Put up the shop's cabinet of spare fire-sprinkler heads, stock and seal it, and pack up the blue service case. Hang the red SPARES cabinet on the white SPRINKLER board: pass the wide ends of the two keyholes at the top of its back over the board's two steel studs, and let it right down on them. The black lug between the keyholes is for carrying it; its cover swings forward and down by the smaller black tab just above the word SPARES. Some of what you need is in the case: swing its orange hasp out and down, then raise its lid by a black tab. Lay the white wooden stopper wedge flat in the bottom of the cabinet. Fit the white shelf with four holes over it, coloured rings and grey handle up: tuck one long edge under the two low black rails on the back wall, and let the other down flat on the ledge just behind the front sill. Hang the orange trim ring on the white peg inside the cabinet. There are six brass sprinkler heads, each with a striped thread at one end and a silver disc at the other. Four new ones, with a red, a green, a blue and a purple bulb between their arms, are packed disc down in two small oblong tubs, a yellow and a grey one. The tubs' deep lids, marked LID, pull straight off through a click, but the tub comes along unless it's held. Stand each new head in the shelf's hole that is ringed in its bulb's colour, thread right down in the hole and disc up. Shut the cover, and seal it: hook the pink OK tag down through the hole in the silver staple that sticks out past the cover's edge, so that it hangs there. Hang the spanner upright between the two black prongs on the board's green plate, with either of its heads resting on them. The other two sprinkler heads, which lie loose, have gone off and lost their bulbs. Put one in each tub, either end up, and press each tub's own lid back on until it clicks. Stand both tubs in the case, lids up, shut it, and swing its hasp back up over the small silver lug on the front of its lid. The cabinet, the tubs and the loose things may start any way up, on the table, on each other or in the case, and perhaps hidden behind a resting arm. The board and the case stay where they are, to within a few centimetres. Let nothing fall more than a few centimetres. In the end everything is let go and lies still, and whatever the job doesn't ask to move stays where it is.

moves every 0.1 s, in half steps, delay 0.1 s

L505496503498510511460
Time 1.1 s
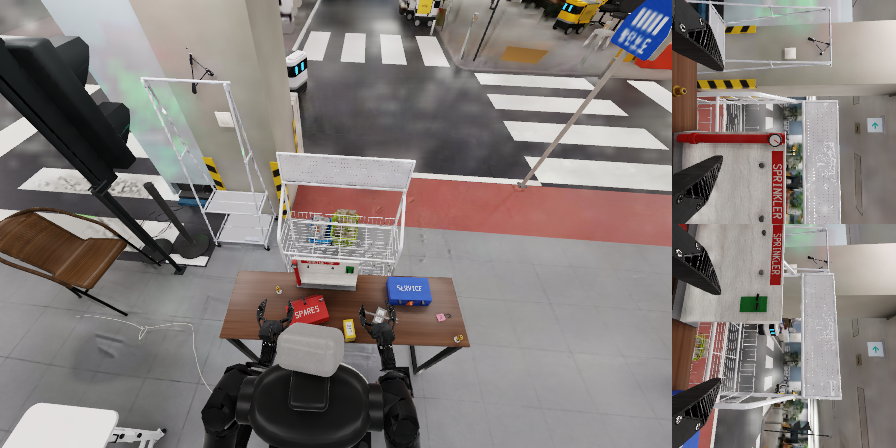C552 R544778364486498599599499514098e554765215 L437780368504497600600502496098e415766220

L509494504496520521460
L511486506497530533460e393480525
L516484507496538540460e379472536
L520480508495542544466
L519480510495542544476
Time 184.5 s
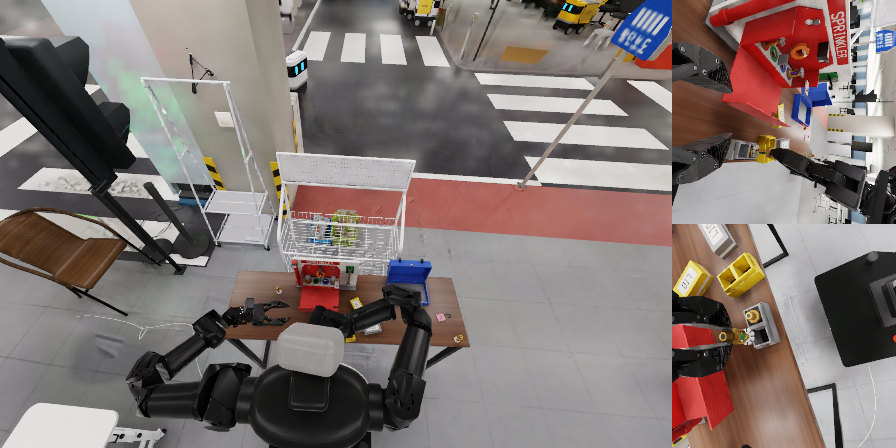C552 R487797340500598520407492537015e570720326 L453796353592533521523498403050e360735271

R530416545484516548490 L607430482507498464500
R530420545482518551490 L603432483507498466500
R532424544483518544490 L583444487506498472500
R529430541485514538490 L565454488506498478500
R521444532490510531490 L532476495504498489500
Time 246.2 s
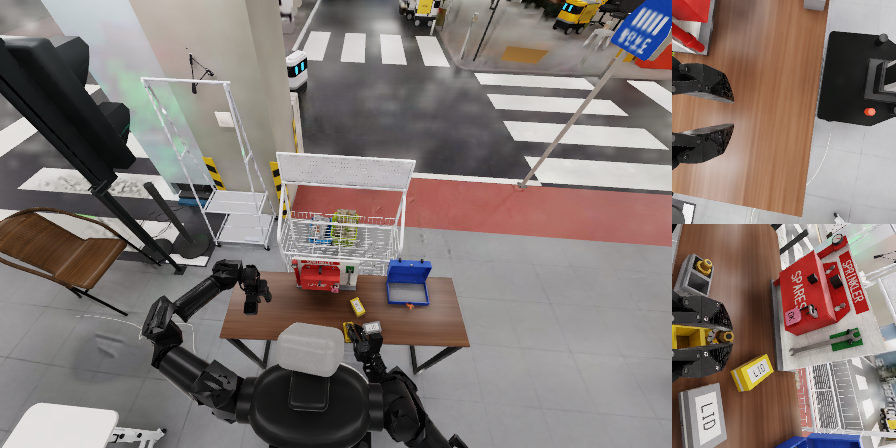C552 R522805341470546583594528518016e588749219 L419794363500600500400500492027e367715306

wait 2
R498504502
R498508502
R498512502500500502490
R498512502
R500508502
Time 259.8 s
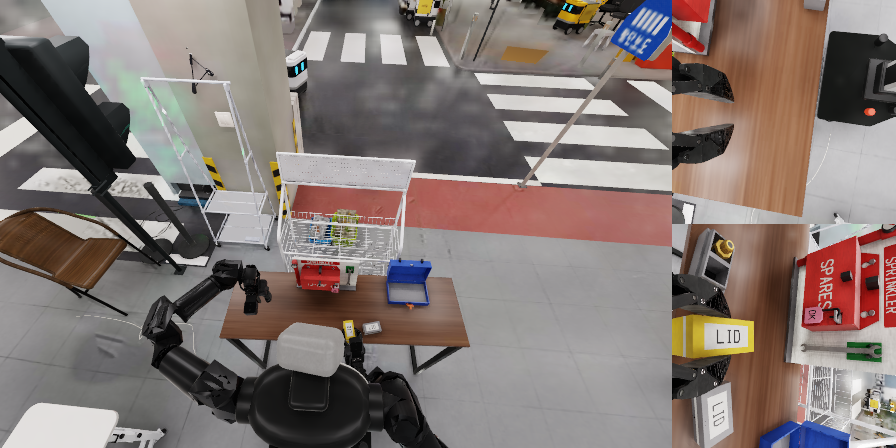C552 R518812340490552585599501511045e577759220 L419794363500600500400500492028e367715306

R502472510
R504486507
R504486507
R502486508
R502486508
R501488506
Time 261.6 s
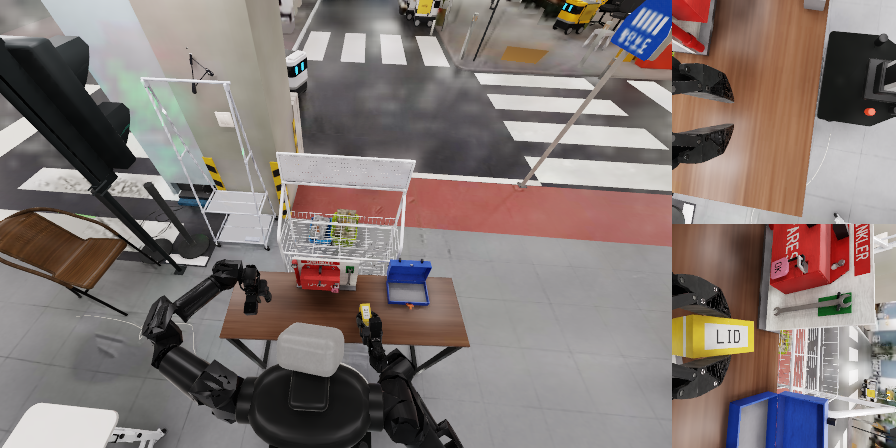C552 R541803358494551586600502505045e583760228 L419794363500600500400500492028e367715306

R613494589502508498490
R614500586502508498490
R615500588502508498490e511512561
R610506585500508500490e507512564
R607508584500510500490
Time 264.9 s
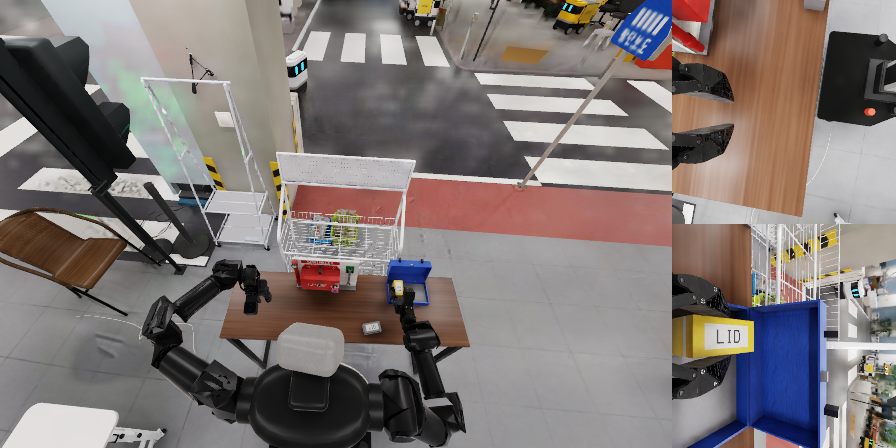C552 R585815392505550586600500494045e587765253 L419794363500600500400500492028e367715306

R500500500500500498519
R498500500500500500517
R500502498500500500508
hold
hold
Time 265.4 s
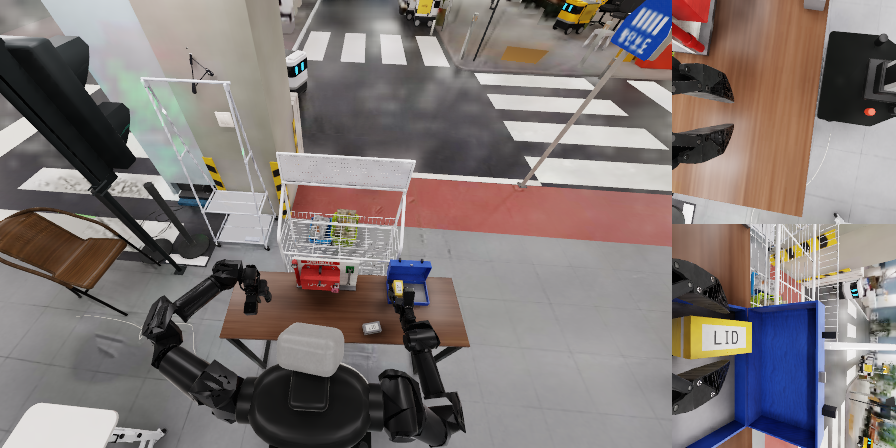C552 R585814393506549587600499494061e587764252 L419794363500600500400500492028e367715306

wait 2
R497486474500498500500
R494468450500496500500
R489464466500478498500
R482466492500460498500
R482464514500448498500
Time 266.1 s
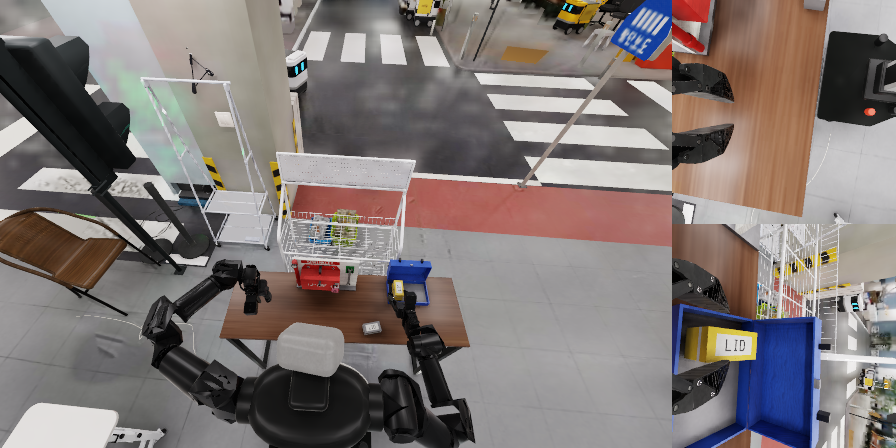C552 R581809387495550587600500506061e592760248 L419794363500600500400500492028e367715306

R480468521500442498500
R480472512500442498500
R478478501500442498500
R476490481500440498500
R475494467500442498500
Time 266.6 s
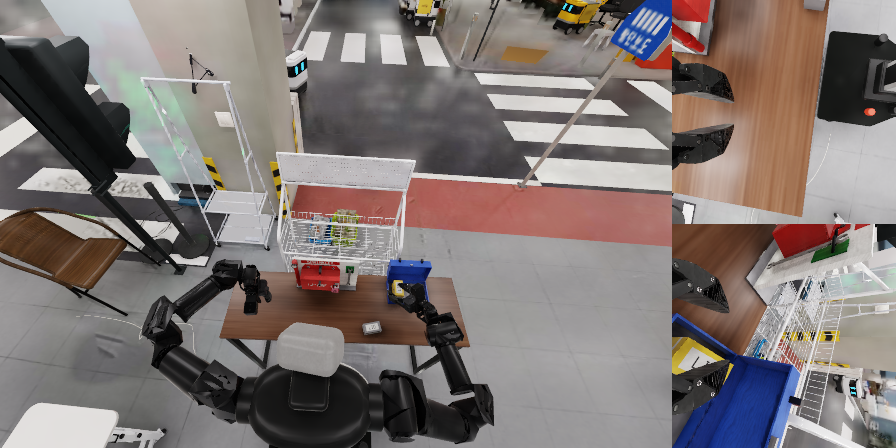C552 R573803387451550571582500557061e603748257 L419794363500600500400500492028e367715306

R475500458500442500500
R473500459500440500500
R474508452500442500500
R469510447502442500500
R466534423502442500500
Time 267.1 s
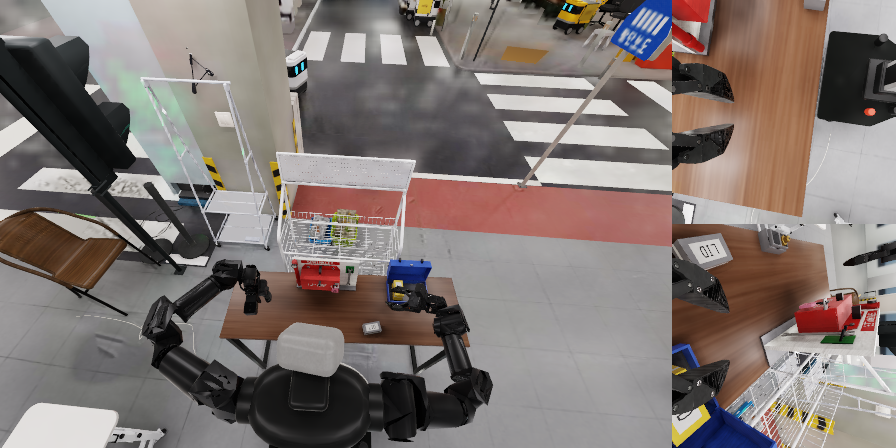C552 R564804373420550534539500592061e603747269 L419794363500600500400500492028e367715306

R464550407500444500500
R467560401498448500500
R469554410500452502500
R475544432500462500500
R481534449500472500500
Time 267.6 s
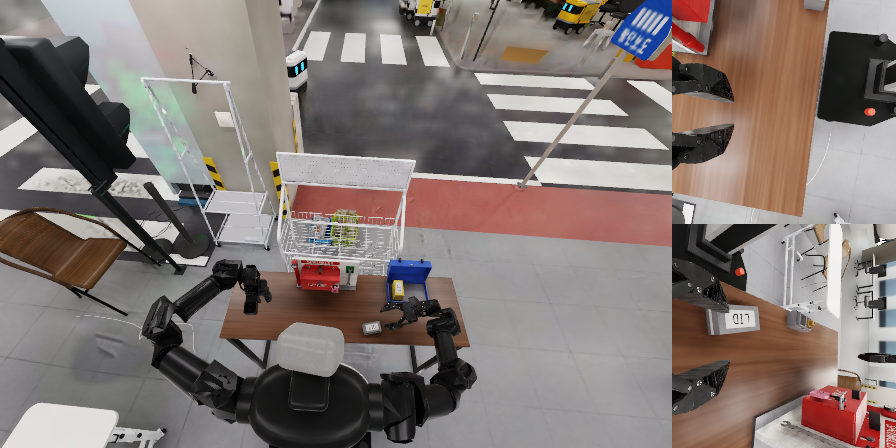C552 R555816349414550493492500600061e596753278 L419794363500600500400500492028e367715306

R491514475500486500500
R497504495e504494507
Re507490505
hold
hold
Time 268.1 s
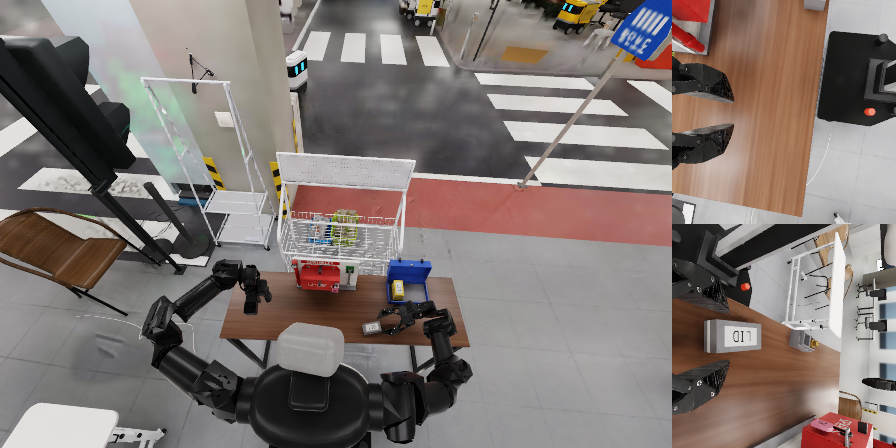C552 R553819344415550484482501598061e594754280 L419794363500600500400500492028e367715306

R503498504
hold
hold
hold
hold
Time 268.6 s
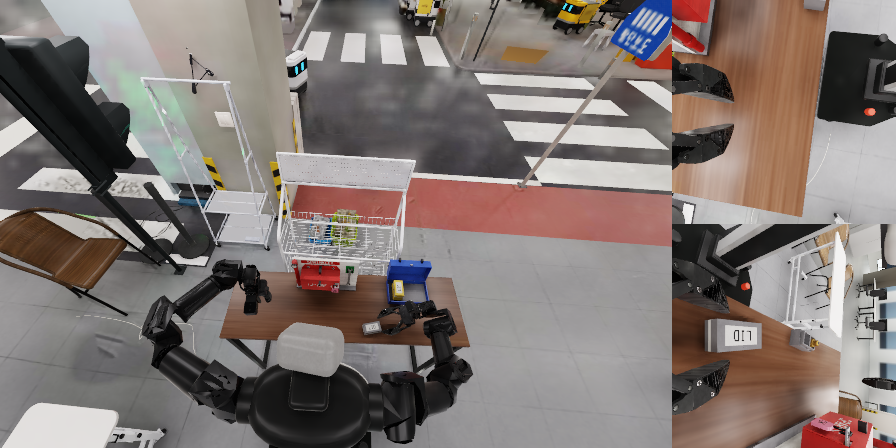C552 R553819345415550485482500598061e594754280 L419794363500600500400500492028e367715306

hold
R483510495
R465520491
R460524486
R463522487
R469518490e504498497
R474516491e506494499
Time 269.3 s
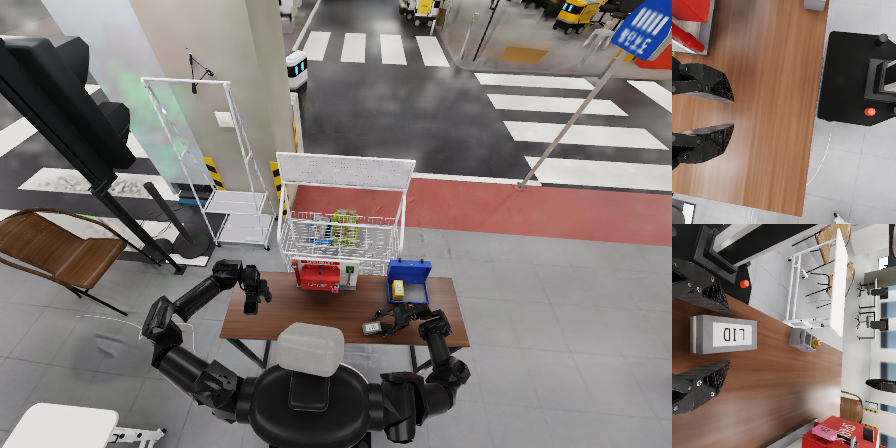C552 R546823344415550485483500599061e593756279 L419794363500600500400500492028e367715306

R489508494
R496502499
hold
hold
hold
R498500498500500500460
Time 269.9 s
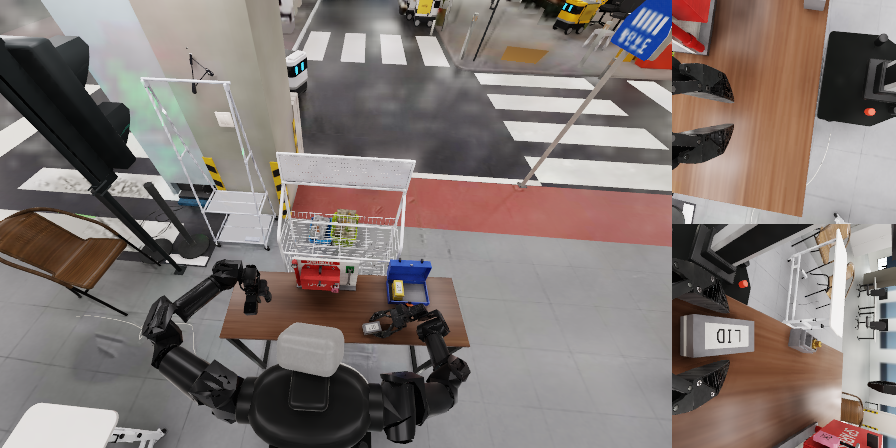C552 R544824343415550485482500598061e594755279 L419794363500600500400500492028e367715306

R500500498500502500460
R500500498500502500460
R502502498500500500460
R500502500500500500460
R500500500500500500460
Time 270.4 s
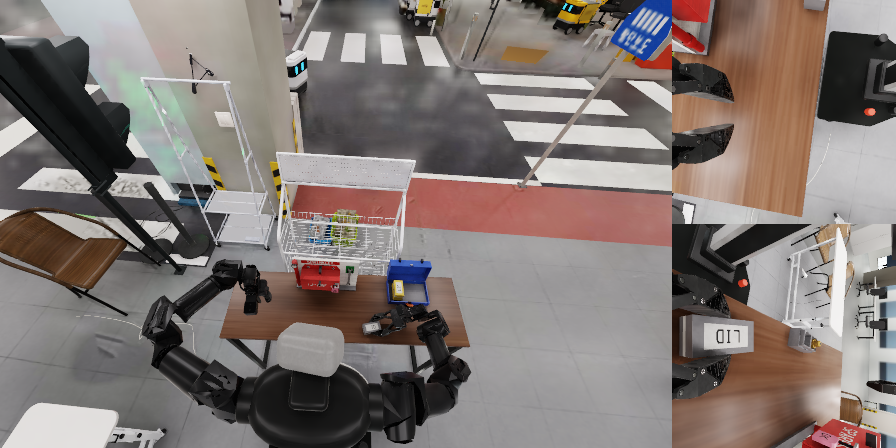C552 R544824343415550485483500599044e594755278 L419794363500600500400500492028e367715306

R500476500
R500450500
R500460502
R498484500
hold
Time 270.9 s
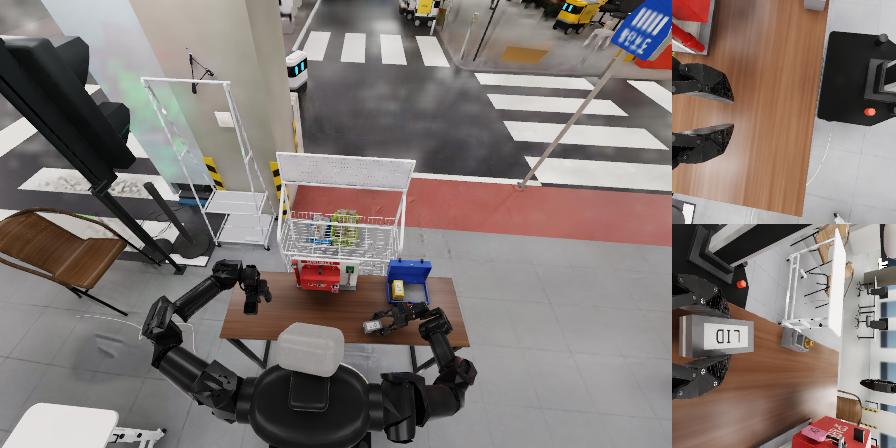C552 R544818343415550485483500599044e598751276 L419794363500600500400500492028e367715306

hold
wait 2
R475476497502504500490
R452456494504508499490
R427434485505508497490
R410424480507508496490
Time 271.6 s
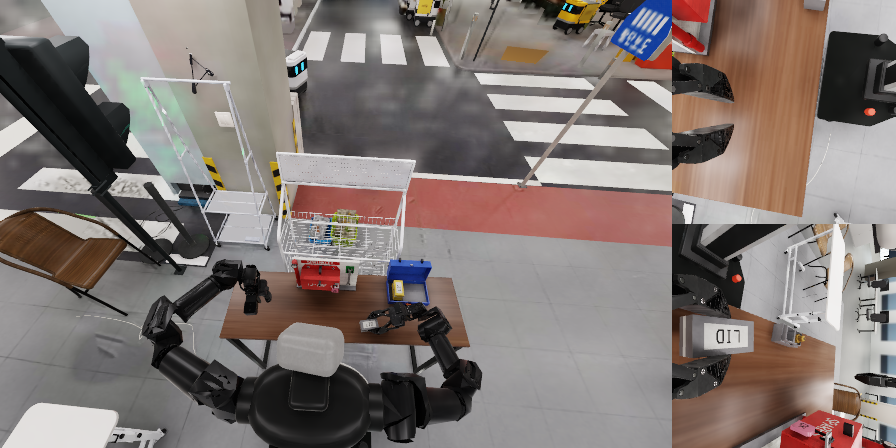C552 R538813343415551491488499599044e602748272 L419794363500600500400500492028e367715306

R391440476509510496490
R380464474509512496490
R373486469509512496490
R371494470509512496490
R373506469508512498490
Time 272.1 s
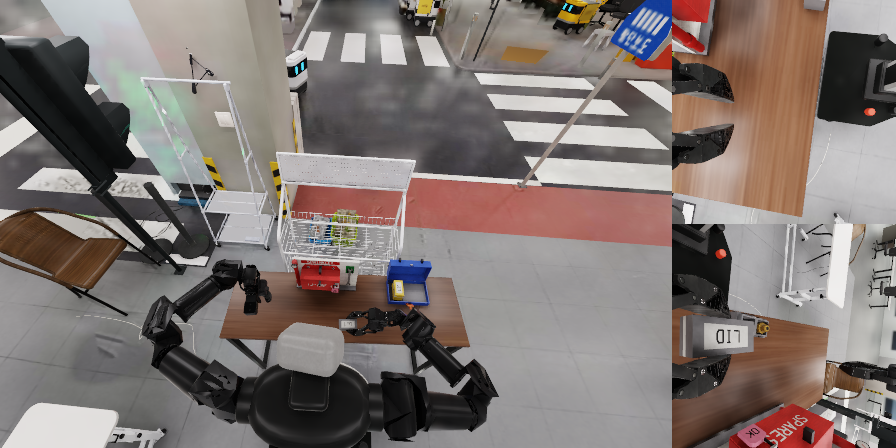C552 R511803340417556507502490600044e607741265 L419794363500600500400500492028e367715306

R376510473508512498490e459564490
R401512478506510499490e457560491
R421506482506508501490
R459506490
R482498492
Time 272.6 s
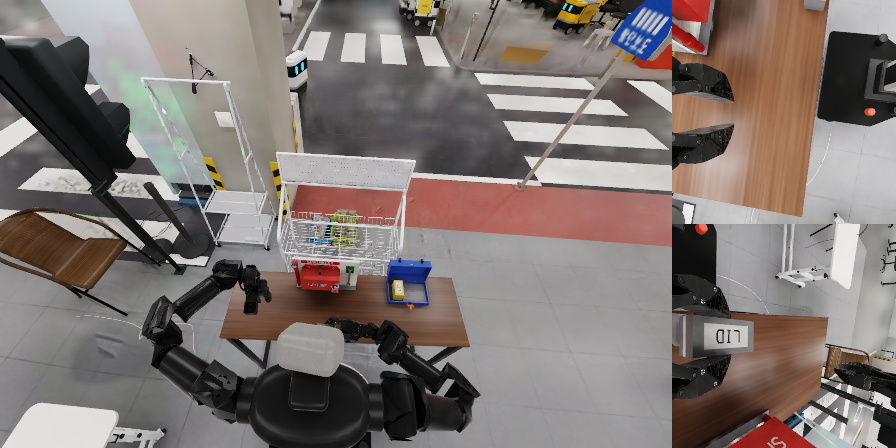C552 R487806336420557519511484598044e600753263 L419794363500600500400500492028e367715306

hold
hold
R500508502
R500518502
R500526500498498502490
R500526500
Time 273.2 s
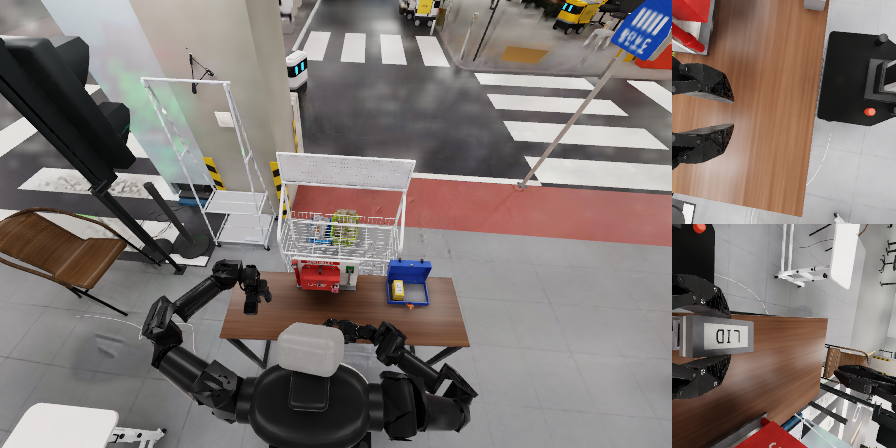C552 R486808335420557519511483598044e598754263 L419794363500600500400500492028e367715306

R502518500
R500508498
R498510498
R498516498
R500512498
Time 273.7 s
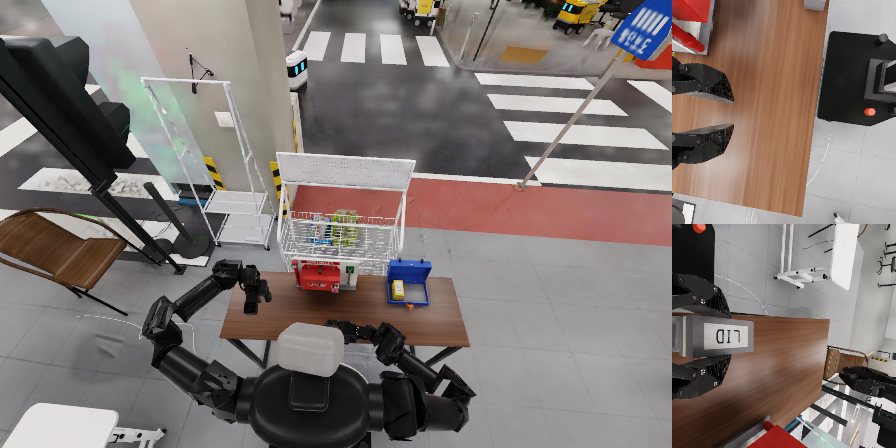C552 R487812336419556518511484598044e597755263 L419794363500600500400500492028e367715306

R500504498
R504502501
R509502506
R507502505
R503500504
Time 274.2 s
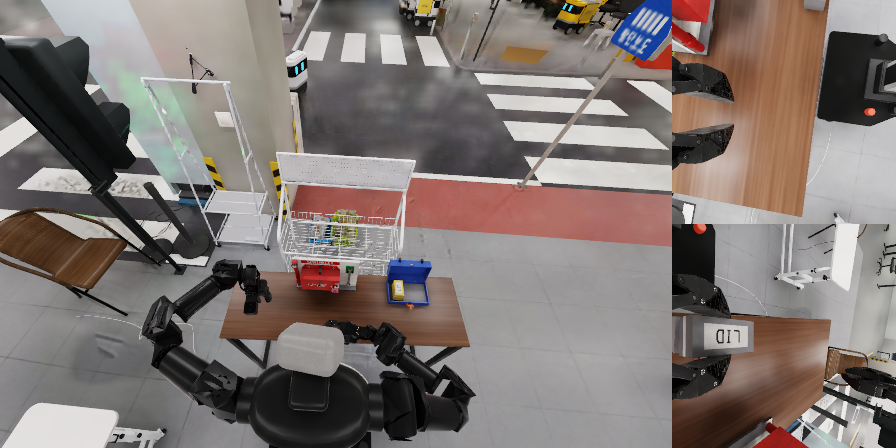C552 R487813336419556518511484598044e597755263 L419794363500600500400500492028e367715306

R503502504495500503490
R503504504489500506490
R504504507489500508490
R504506507489500508490
R504508507488500509490
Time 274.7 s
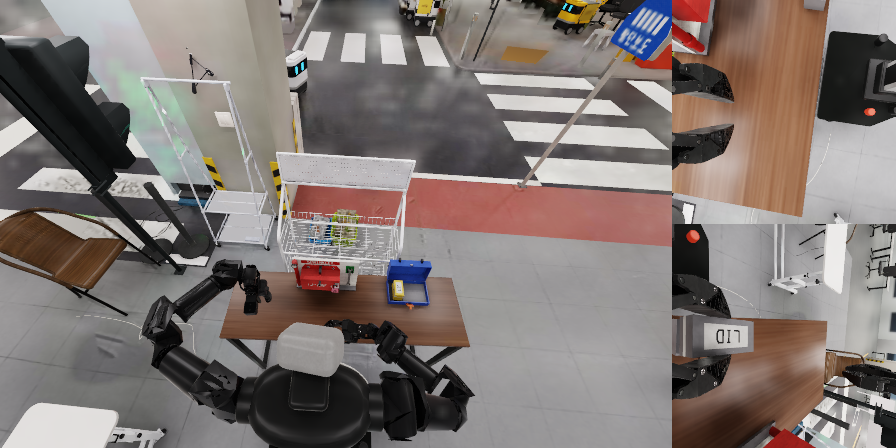C552 R487814336416553514511492599044e596756264 L419794363500600500400500492028e367715306

R504510507486500509490
R503514505491500506490
R501514506
R500512502
R500506500
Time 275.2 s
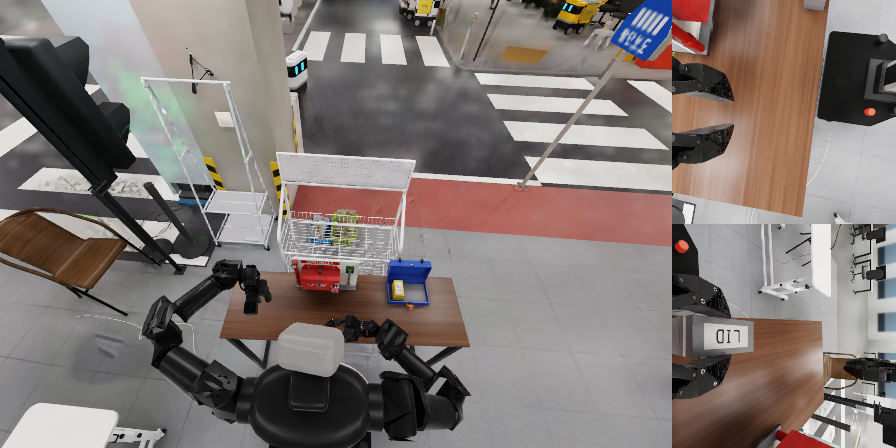C552 R488816337414549510511500599044e594758265 L419794363500600500400500492028e367715306

hold
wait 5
R502482500
R502460500
R500442502
R497434505
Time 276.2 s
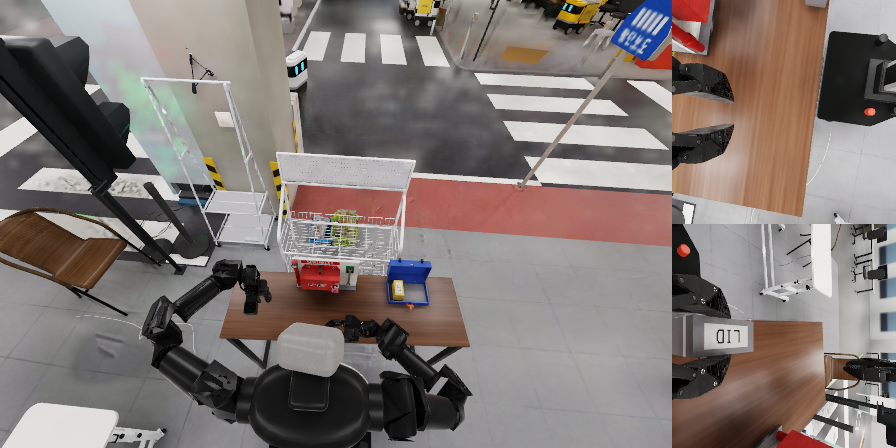C552 R488813336414551509511501599044e596757265 L419794363500600500400500492028e367715306

R497456505
R497478505
R496490503
R496490503
R496490503
R496490503
R499492504
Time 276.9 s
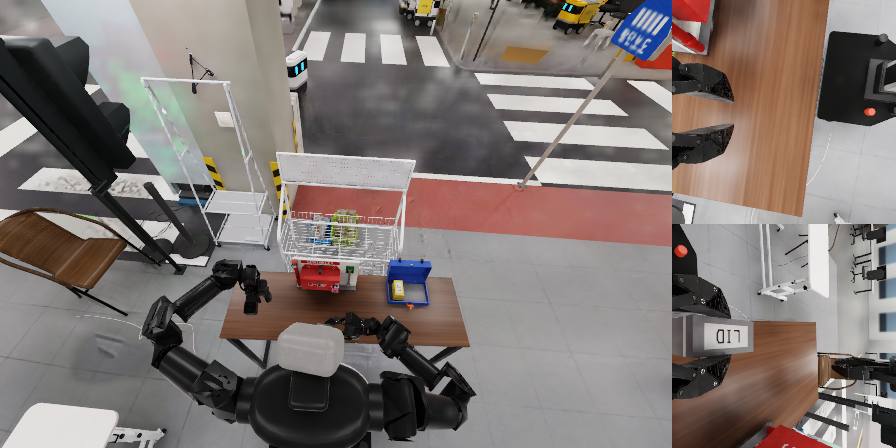C552 R488807336414550509511500599044e597755265 L419794363500600500400500492028e367715306

R498494502
hold
hold
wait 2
Re484518483
Re466536466
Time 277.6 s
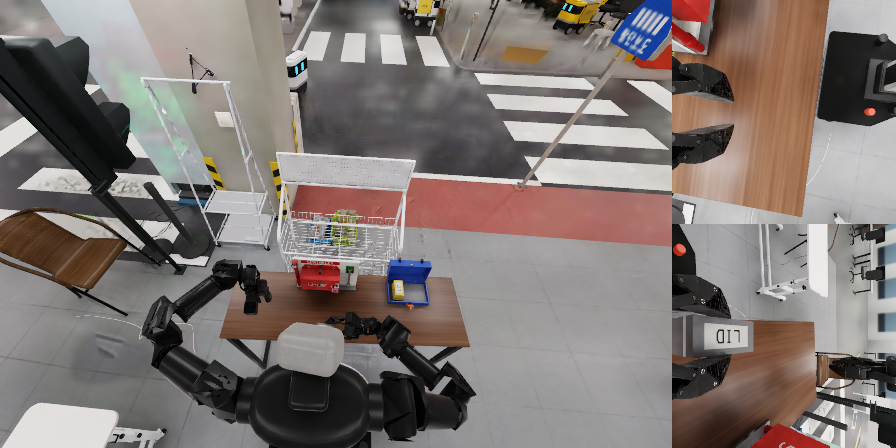C552 R488806337414550510511499599044e597756264 L419794363500600500400500492028e367715306

Re455544458
Re450544457
R504502501e453538463
R506504501
R508506500
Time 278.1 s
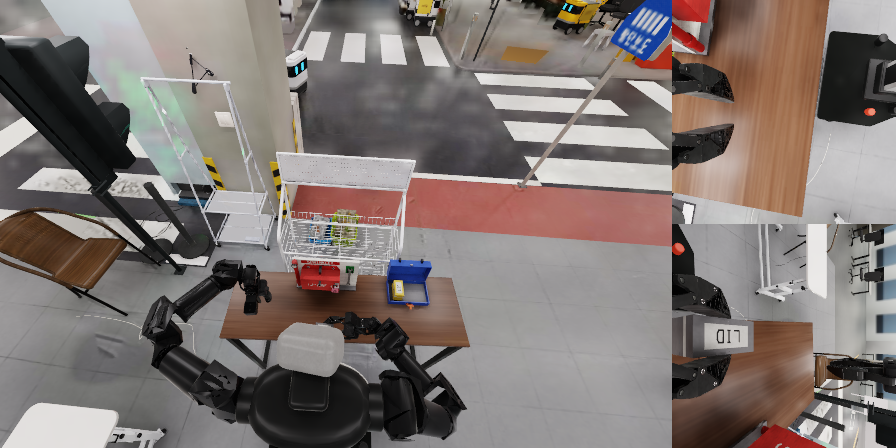C552 R487806337413549509510499599044e589763258 L419794363500600500400500492028e367715306

R506504501
hold
hold
hold
hold
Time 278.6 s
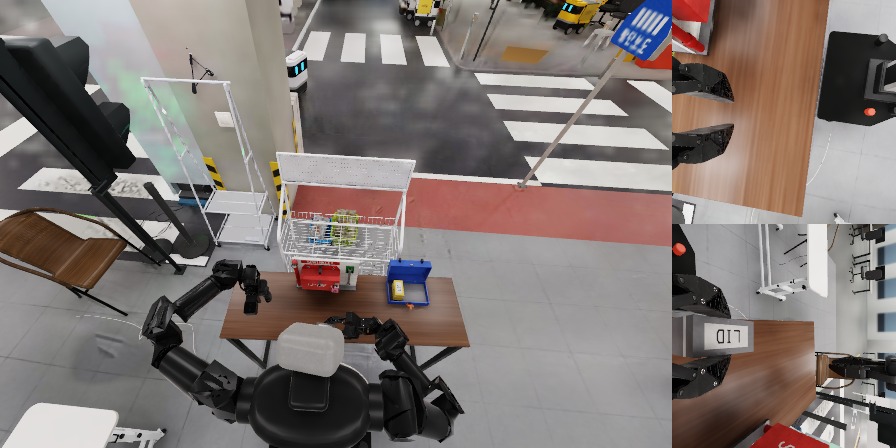C552 R488806337414550510511500599044e587765257 L419794363500600500400500492028e367715306

hold
hold
hold
R500464500500504500490
R500428500500508500490
R534412517502520502490
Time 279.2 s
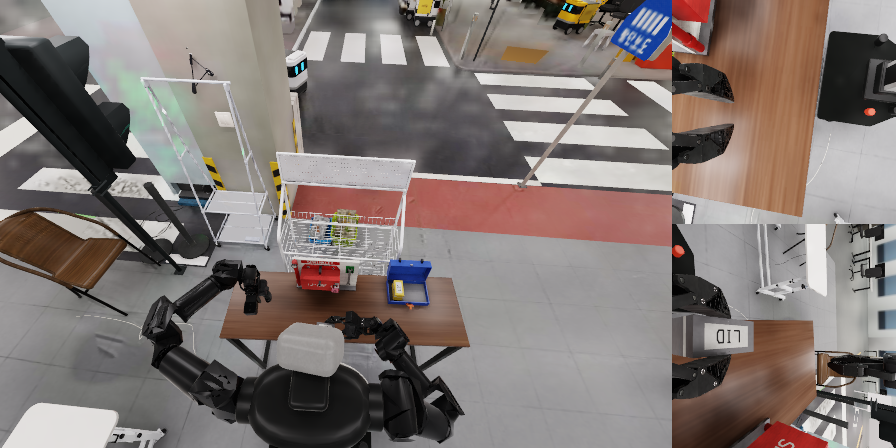C552 R488802337414550511513501599044e588764255 L419794363500600500400500492028e367715306

R569420535502530500490
R604458548502538498490
R618484555502540500490
R630506554500542498490
R630504556500544500490
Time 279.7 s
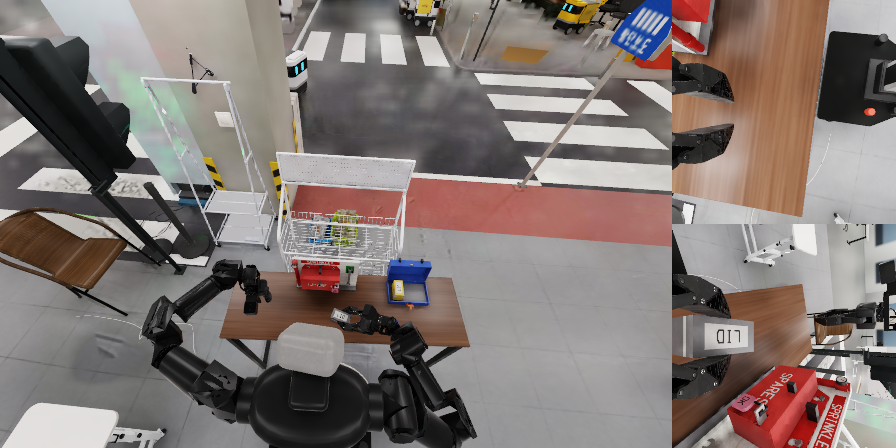C552 R509790347421550536541499591044e591760246 L419794363500600500400500492028e367715306

R628504557500544500490
R628504557498542500490
R628502557500542500490
R631500560500544500490
R628502557500542500490
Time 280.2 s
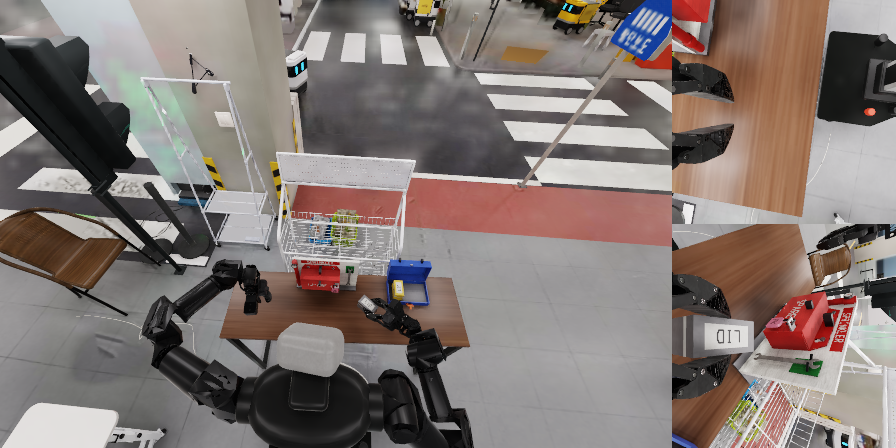C552 R541790362439550562572500570044e587761238 L419794363500600500400500492028e367715306

R629498561502542500490
R629496561502542500490
R629496561500542500490
R627496561500542500490
R627494561502542500490
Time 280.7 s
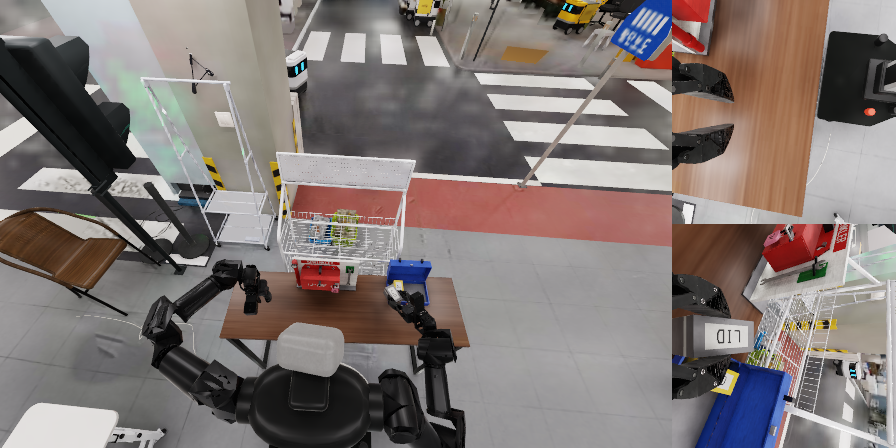C552 R573791376467550580592500539044e583766242 L419794363500600500400500492028e367715306

R627494561502542500490
R629494561502542500490
R607522553502538500490
R589552543502536500490
R541574522500522502490
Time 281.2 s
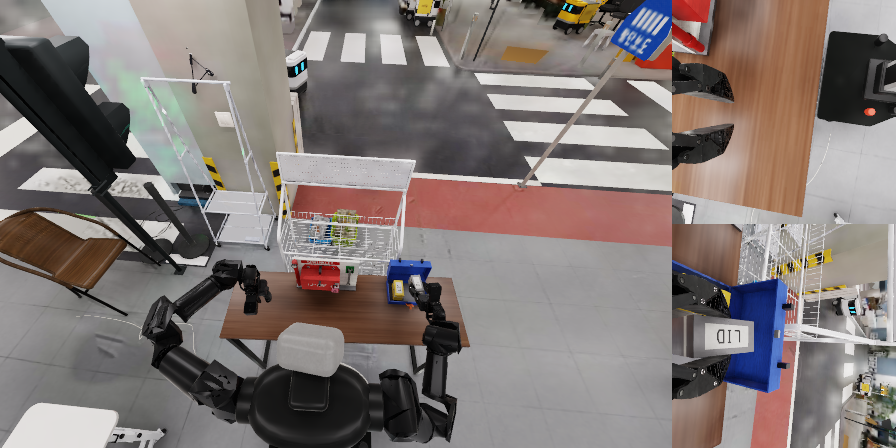C552 R604794389498550587600498503044e579770255 L419794363500600500400500492028e367715306

R508574509500512502490
R496546503
R496520499
hold
R502498502
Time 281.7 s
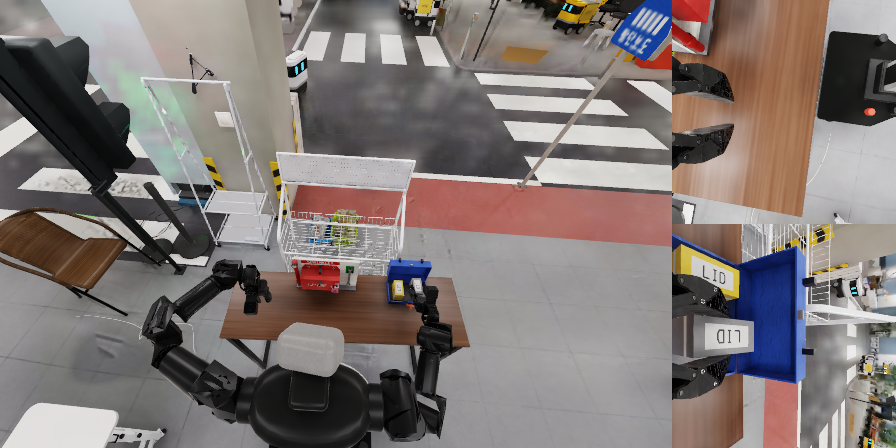C552 R607805391505550587600499495044e573773257 L419794363500600500400500492028e367715306

R502498502
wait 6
R500514502
R500528502500498502490
R498530498
R498526498
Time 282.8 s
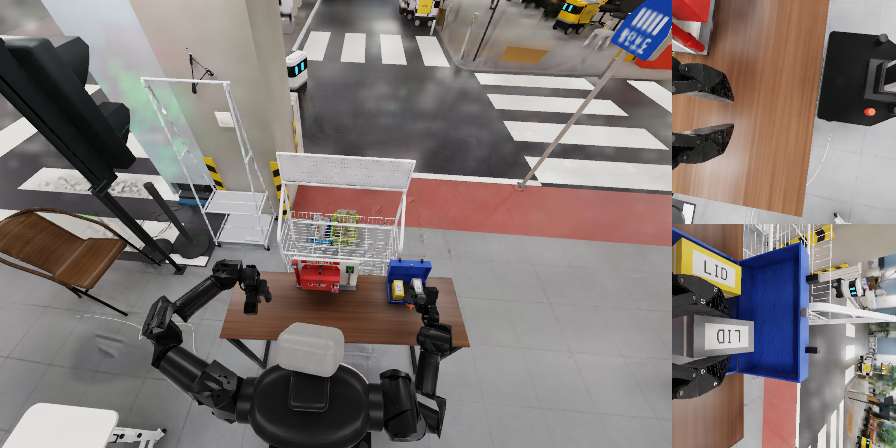C552 R608808391505549587600499495044e573773257 L419794363500600500400500492028e367715306

R496522501
R496522499
R496518499
R496512499
R496514499
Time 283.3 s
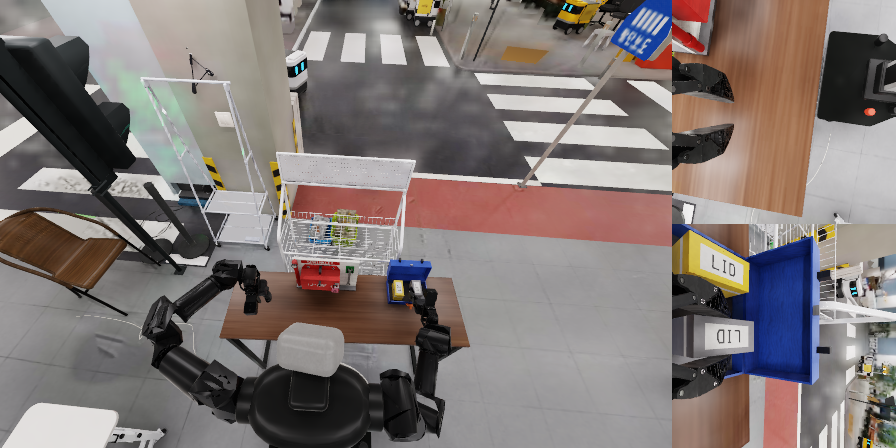C552 R608812391504549587600499495044e573773257 L419794363500600500400500492028e367715306

R496516501e508496498
R496516499e510496498
R498510498
R498504498
hold
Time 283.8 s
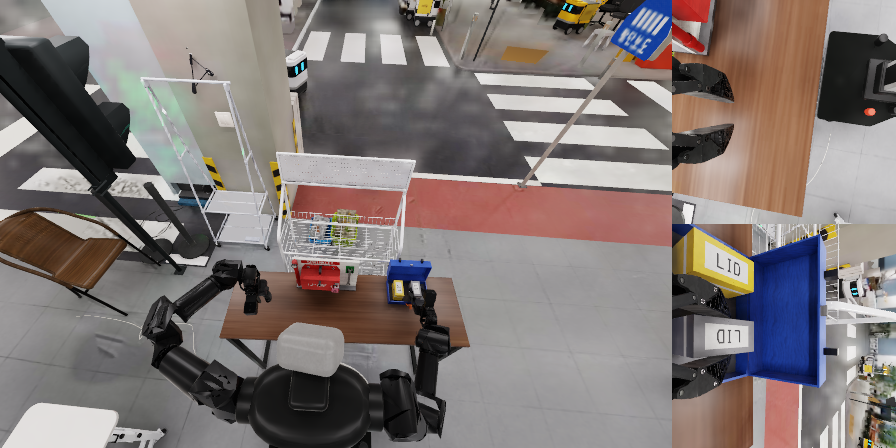C552 R607815391504549587600500495044e574773256 L419794363500600500400500492028e367715306

hold
R498502498498500502514
R498502498498500502514
R500500500500500500512
R500500500500500500506
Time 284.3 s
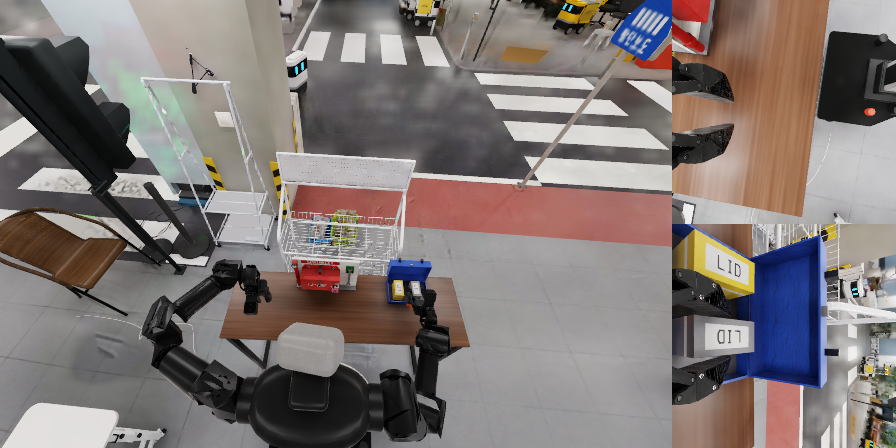C552 R607815391504550587600500496053e574773256 L419794363500600500400500492028e367715306

hold
hold
hold
hold
R499490484
R499482467
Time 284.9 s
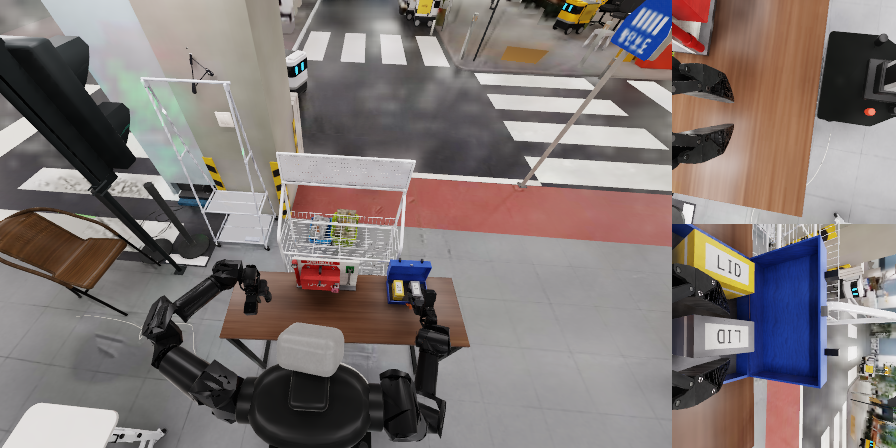C552 R607815391504550587600500496056e574773255 L419794363500600500400500492028e367715306

R500480459
R498482460
R499490476
R500498490
hold
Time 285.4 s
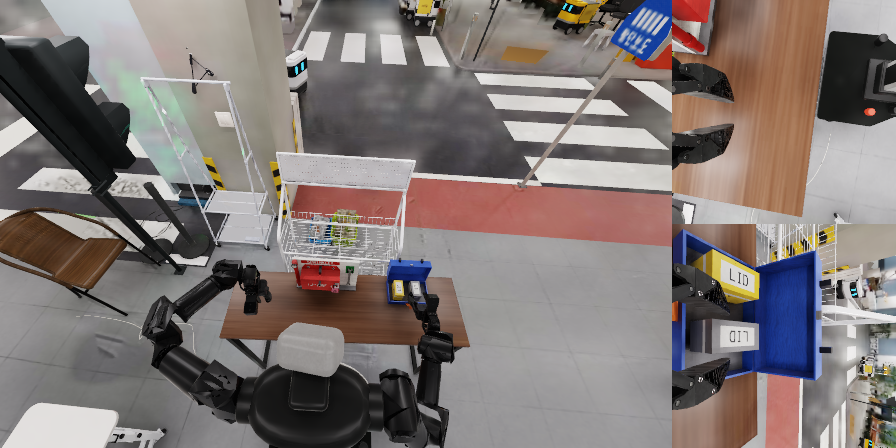C552 R607810384504550587600500496056e574772249 L419794363500600500400500492028e367715306

hold
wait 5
R507476523496500501469
R513452544494500501469
R520412576493500497475
R520402588489500498490
